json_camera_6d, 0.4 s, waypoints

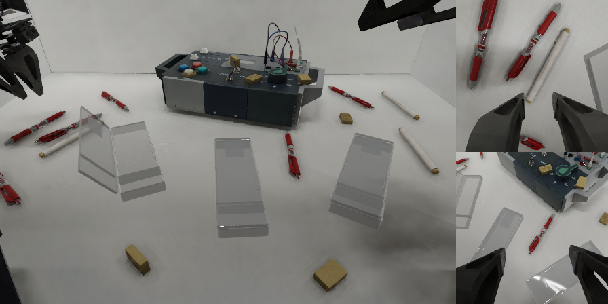R 174 -142 289, -41 21 89, 87 -22 45, 68. L -365 -116 490, 23 73 65, 97 -16 -16, 27. Camera 312, 0 -81 -59
{"right": {"position": [0.174, -0.142, 0.289], "rotation": [-0.287, -0.954, 0.091, 0.865, -0.218, 0.451], "gripper": 0.068}, "left": {"position": [-0.365, -0.116, 0.490], "rotation": [0.012, -0.667, 0.745, 0.973, -0.163, -0.162], "gripper": 0.027}}

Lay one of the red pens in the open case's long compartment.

{"right": {"position": [0.174, -0.142, 0.289], "rotation": [-0.287, -0.954, 0.090, 0.865, -0.218, 0.451], "gripper": 0.068}, "left": {"position": [-0.414, -0.113, 0.553], "rotation": [0.258, -0.595, 0.761, 0.964, 0.114, -0.238], "gripper": 0.027}}
